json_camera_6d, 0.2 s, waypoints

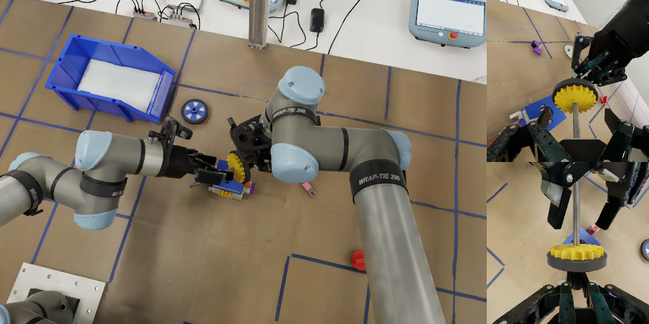R 22 -2 809, -26 42 87, -45 -85 28, 19. L -48 16 775, 79 13 60, 51 40 -76, 88. Camera 972, 0 -31 -95
{"right": {"position": [0.022, -0.002, 0.809], "rotation": [-0.852, 0.321, -0.414, -0.454, -0.847, 0.276], "gripper": 0.019}, "left": {"position": [-0.048, 0.016, 0.775], "rotation": [0.339, -0.908, -0.248, 0.513, 0.399, -0.760], "gripper": 0.088}}

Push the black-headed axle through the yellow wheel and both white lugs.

{"right": {"position": [0.022, -0.002, 0.809], "rotation": [-0.852, 0.321, -0.414, -0.454, -0.847, 0.277], "gripper": 0.000}, "left": {"position": [-0.060, 0.014, 0.767], "rotation": [0.338, -0.908, -0.247, 0.513, 0.398, -0.761], "gripper": 0.088}}
